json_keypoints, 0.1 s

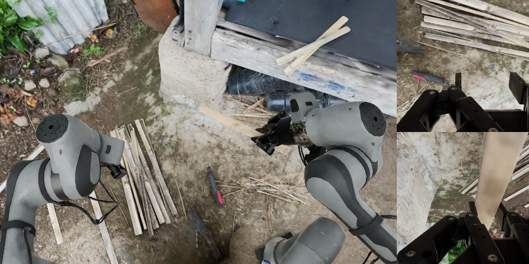R 361 -314 500, 44 30 -85, -56 83 0, 27. L 499 94 421, 4 -15 -99, 99 17 1, 61. Camera 144 -8 1271, 36 -18 -91, -45 -89 0
{"right": {"points": [308.0, -350.1, 601.2, 374.3, -334.0, 499.6, 347.8, -294.6, 499.7]}, "left": {"points": [494.8, 112.2, 539.9, 539.1, 101.1, 421.8, 459.5, 87.6, 420.8]}}

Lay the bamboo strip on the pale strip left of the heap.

{"right": {"points": [341.1, -310.4, 569.7, 391.6, -269.1, 468.4, 376.8, -255.6, 468.6]}, "left": {"points": [493.5, 65.2, 569.1, 534.1, 47.4, 450.5, 453.7, 46.6, 450.4]}}
